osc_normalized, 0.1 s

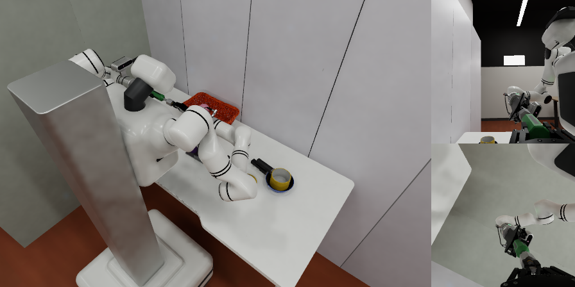R 219 72 321, -1 100 0, -50 -1 87, 12. L 218 195 324, 0 -99 10, -100 0 -1, 28. Camera -392 -618 1027, 55 43 -72, 62 -79 0

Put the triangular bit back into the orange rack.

[0.000, -0.062, 0.002, 0.000, 0.000, 0.000, 1.00, -0.002, 0.000, 0.003, 0.000, 0.000, 0.000, 0.98]
